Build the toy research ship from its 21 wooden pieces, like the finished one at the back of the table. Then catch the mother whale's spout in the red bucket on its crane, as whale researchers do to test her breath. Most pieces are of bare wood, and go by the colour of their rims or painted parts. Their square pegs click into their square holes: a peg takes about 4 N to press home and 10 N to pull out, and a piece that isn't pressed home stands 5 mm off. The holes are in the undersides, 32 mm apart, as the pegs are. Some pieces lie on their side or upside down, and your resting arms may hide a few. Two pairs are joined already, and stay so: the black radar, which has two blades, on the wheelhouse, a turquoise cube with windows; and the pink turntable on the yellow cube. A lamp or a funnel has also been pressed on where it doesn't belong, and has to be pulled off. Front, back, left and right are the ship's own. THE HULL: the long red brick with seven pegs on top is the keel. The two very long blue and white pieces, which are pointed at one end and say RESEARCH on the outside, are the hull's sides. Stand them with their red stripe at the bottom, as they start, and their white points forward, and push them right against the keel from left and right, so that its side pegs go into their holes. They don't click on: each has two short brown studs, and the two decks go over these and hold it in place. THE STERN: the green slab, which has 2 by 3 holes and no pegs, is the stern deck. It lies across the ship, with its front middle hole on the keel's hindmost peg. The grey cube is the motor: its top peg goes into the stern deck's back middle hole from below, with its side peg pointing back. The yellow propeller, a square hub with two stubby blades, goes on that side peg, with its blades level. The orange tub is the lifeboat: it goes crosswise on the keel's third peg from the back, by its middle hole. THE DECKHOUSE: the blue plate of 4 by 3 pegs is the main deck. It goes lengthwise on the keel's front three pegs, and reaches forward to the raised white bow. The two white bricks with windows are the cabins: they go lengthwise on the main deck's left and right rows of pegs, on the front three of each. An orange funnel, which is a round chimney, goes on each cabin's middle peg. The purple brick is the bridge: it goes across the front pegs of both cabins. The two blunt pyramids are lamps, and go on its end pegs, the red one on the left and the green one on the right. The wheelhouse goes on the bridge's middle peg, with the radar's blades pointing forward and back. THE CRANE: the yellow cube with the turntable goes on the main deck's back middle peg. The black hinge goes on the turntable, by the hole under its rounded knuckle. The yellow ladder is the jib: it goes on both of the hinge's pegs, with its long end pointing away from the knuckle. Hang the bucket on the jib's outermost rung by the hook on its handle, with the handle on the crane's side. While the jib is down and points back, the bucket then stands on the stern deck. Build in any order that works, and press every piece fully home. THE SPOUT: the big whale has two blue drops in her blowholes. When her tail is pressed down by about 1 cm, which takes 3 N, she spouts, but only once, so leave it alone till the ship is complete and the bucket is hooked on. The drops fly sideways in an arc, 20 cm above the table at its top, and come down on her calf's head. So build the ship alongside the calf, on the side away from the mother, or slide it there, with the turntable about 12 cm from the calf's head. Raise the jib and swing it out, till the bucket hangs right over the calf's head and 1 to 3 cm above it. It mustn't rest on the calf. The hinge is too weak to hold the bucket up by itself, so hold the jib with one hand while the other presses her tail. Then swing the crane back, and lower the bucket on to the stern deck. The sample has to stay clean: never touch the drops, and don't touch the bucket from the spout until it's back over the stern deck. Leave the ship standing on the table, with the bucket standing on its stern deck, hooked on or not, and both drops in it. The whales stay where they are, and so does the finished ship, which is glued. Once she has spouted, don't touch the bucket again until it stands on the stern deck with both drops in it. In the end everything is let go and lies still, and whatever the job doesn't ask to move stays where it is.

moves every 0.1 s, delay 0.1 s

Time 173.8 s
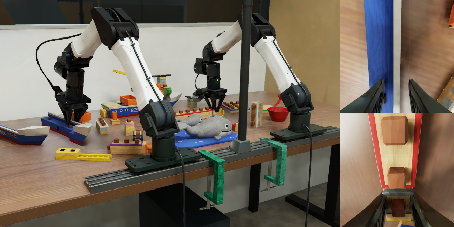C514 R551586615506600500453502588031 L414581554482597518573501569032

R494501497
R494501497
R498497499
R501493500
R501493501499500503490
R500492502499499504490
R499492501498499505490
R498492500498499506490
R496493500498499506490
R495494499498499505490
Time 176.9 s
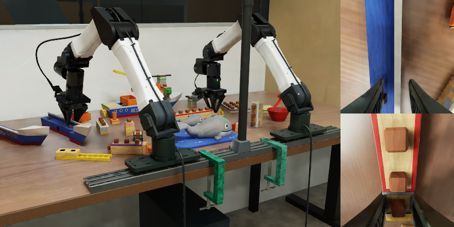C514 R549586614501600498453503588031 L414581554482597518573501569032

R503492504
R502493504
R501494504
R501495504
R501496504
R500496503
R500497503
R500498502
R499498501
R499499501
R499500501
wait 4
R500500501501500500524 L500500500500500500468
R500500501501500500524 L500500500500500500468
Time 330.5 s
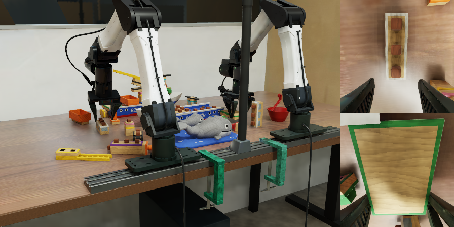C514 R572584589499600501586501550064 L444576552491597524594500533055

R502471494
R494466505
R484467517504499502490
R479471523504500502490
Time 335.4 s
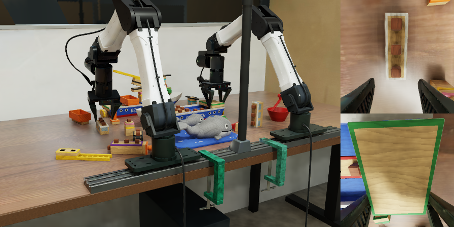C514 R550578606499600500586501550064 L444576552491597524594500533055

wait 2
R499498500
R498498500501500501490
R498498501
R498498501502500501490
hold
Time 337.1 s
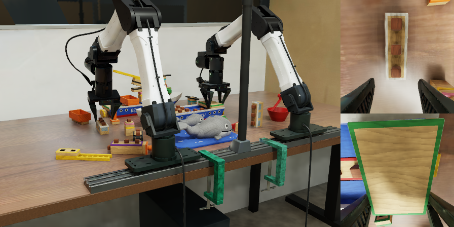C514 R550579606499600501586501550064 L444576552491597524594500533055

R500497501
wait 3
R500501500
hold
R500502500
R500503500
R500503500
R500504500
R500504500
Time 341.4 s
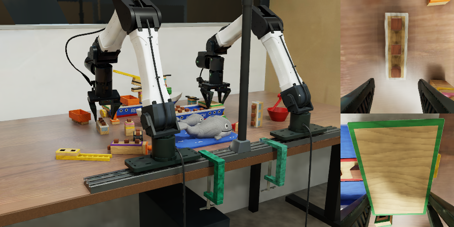C514 R550579606498600501586501550064 L444576552491597524594500533055

R500497503
R499497502
R499497502
R500497502
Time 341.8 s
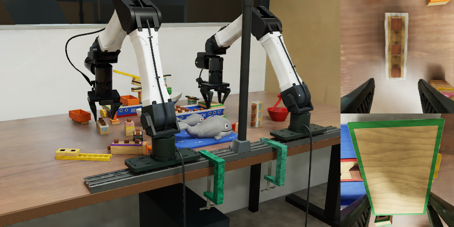C514 R550579606500600500586501550064 L444576552491597524594500533055

R500498502
R499498502
R499498502
R500498501
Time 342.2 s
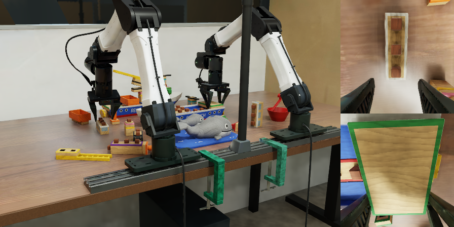C514 R549579606500600499586500550064 L444576552491597524594500533055

R500498501
R500498501
R500498501
R500498501
R500498501
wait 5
R501499501
R501499502
R501499502
R501499501
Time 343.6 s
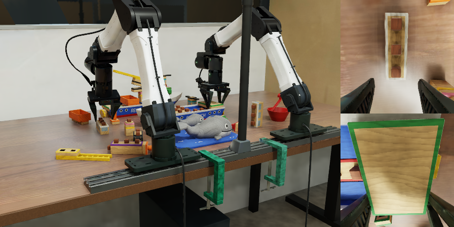C514 R550579606500600499586500551064 L444576552491597524594500533055

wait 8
L500503501
R500501499 L500506501
R500502499 L500508502
R501502498 L500512501
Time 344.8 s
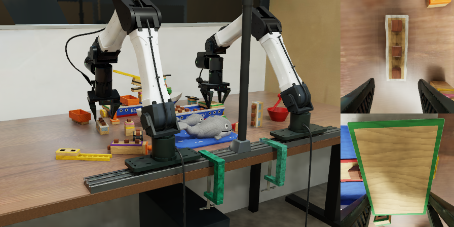C514 R550579607500600499586501551064 L443576552491596525594501533055

R501503498 L501515500498500500500
R501504498 L502517499497500499500
R501505498 L503518498497500499500
R501506498 L502518498497500499500
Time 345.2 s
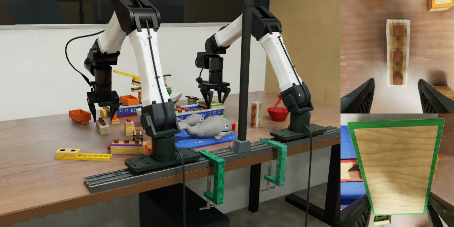C514 R550579607500600499586501551064 L442578553490596525594501533055

R501506498 L502516497497500499500
R501507498 L502516497497499499500
R501507498 L502517497
R501508498 L502516497497499500500
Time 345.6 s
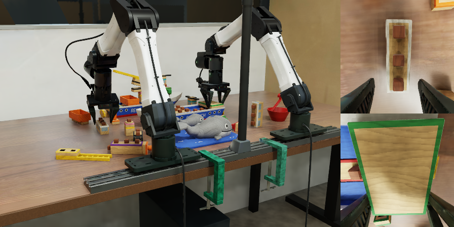C514 R550579607500600499586501551064 L442580554490596526594501533055

R502508498 L503517496497499499500
R502509497 L502517497497499499500
R502509497 L503516497497500499500
R502508497 L503514497497500499500
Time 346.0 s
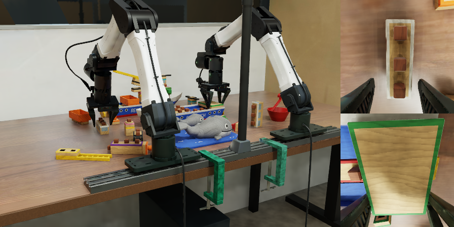C514 R550579607500600500586501551064 L441583554490596525594501534055

R502508497 L504511496
R502508497 L503510496
R500500500500500500490 L500500500500500500500
hold
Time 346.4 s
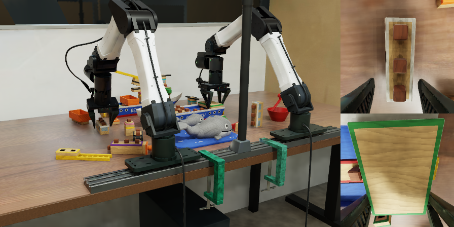C514 R550579607499600500586501551064 L441583554490596525594501534055

hold
hold
R500498500
R500496500
R500496499
R500496499
R499496498
R500496498
R500496497
R500496497
R500496497
R500496497
R500496497
R500496497
R499496498
R499497499
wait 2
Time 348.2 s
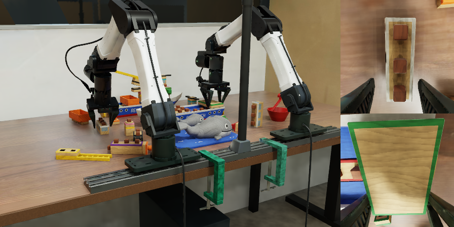C514 R550578607499600501586501551064 L441583554490596525594501534055

hold
R501500499
R501500498
R501500498
R500500498
R500501499
R501502499499500499490
R501503499
R500503499
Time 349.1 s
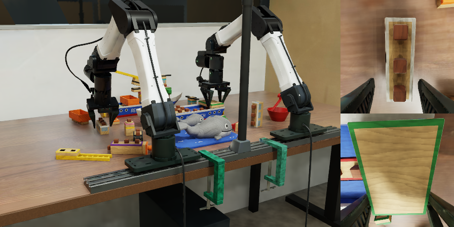C514 R550578606499600500586501550064 L441583554490596525594501534055

R500503500
R500503500
R500503500
R500503500
R500503500
R500503499
R500503499
R500503499
R500503499
R500503499
R500503499
R500503499
R500503499
R500503499
R500503499
R500503499
R500503499
R500502499
R500502499
hold
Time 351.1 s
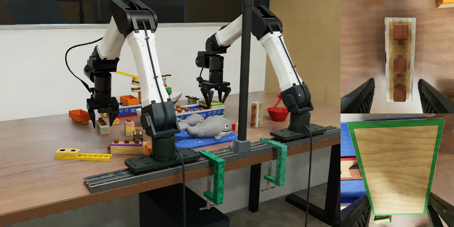C514 R550579606500600500587501550064 L441583554490596525594501534055

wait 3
R500500501
hold
R500501501
hold
R500501501
R500502501
R500503501499500499490
R500503500
R499503502
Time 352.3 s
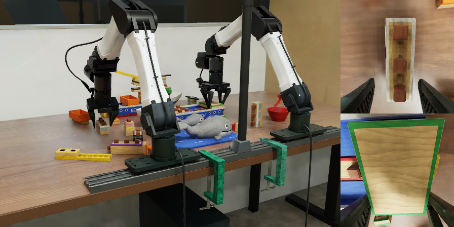C514 R550579606500600499586500550064 L441583554490596525594501534055

R499504502
R499505502
R499506502
R500507501498500499490
R500500500500500500490
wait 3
R501500499
R501501500
R501500502
R500500503
R499499505501500500490
R498499507502500501490
R498499508
R498499508
R498499508
R498499508
R499500505
R500502503500500500490
R501502502
R502502500499500499490
R503501498498500499490
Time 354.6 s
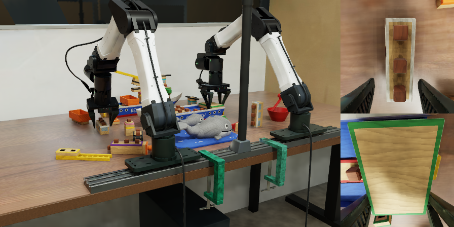C514 R550580606500600498586500550064 L441583554490596525594501534055

R503501498
R502501498
R502501497
R502501497
R502501497
R502501497
R502501498
R502501498
R502501498
R502501498
R502501498
R502501498
R502501498
R501500499501500500490
R500500499502500501490
R500502499503500502490
R500503499504500502490
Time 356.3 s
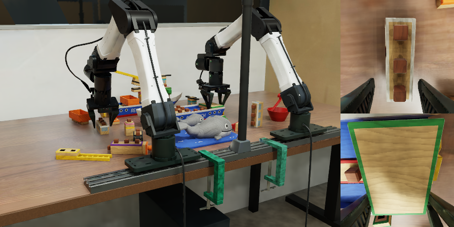C514 R550581606500600499586501550064 L441583554490596525594501534055

R502506496501500500490
R504508494
R504511493497500497490
R506513491496500497490
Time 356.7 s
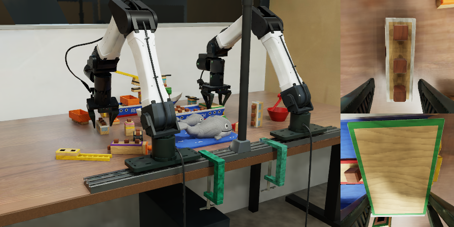C514 R550581606498600502586501550064 L441583554490596525594501534055

R507516490495500496490
R508518488494500495490
R510521486493500494490
R511524484492500494490
R512527482491500493490
R514529480490500492490
R515531479489500492490
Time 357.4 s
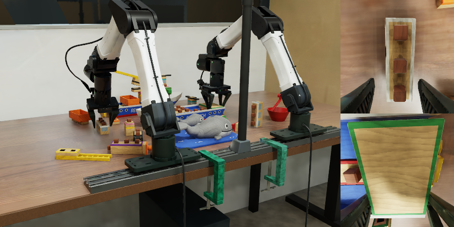C514 R550582606498600502586501550064 L441583554490596525594501534055

R516533477488500491490
R517534476488500491490
R518536475487500490490
R519538473486500490490
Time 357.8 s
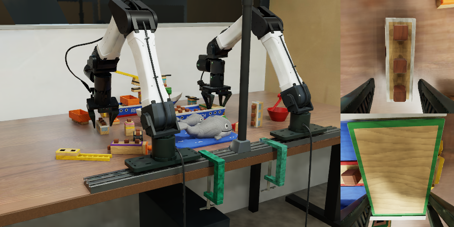C514 R551582605498600501587501550064 L441583554490596525594501534055

R520540471485500489490
R522543469484500488490
R524545467483500487490
R525548465482500487490
R527550463481500486490
R528552460481500485490
R530552459480500485490
R530551459480500485490
R531553457479500485490
R531553457479500485490
R531553457479500485490
R500500500500500500490
hold
R503508496
R503508495497500498490
R503508495497500498490 L502502498499500500500
R503509495497500498490 L503505496498499499500
R503508496497500498490 L504506495
R503508496497500498490 L504508496
R503508496497500498490 L504510496
R504508496497500498490 L504510496
R503508496498500498490 L504510496
R503508496498500498490 L504509496
R504508496497500498490 L504508496
R503508495497500498490 L504508495
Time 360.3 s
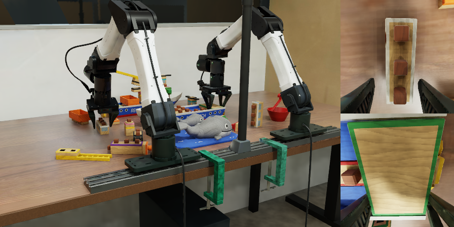C514 R551582605498600501587501550064 L441584555490596525594501534055

R503509495497500498490 L504506496
R503508496497500498490 L503504497
R504508496497500498490 L502502499
R504508496498500498490
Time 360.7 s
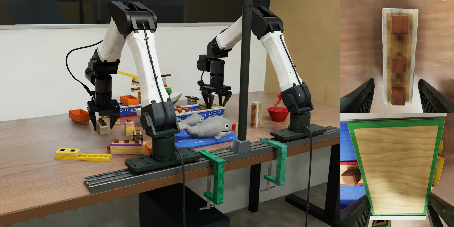C514 R551582605498600501587501550064 L442586553491597523594501534055

R503508496497500498490
R504509495497500498490
R503508496497500498490
R503507495497500498523 L500499500499500500464
R503505496498500498523 L500499500499500500464
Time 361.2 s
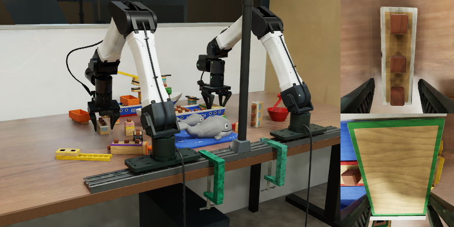C514 R551583604499600500587501550071 L442586553491597523594501534036

R501504499499500499515 L499499500500500500484
R500500500 L500500500
hold
hold
L500500500500500500514
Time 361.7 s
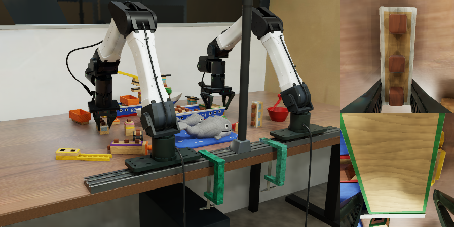C514 R552583604500600499587500550086 L442586553491597523594501534031

R500499500500500500481 L500500500500500500489
R500497500500500500481 L500500500500500500485
R501497501501500499491 L500500500500500500488
R501497503 L500500500500500500489
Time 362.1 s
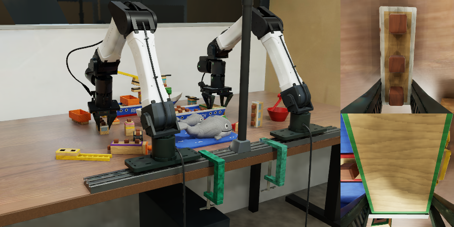C514 R551583603499600497587502550067 L442586553491597523594501534031

R501493503 L499493502500500500489
R501490503 L499486503500501500490
R500486504 L499472507500502501490
R498483507 L497460511502503502490
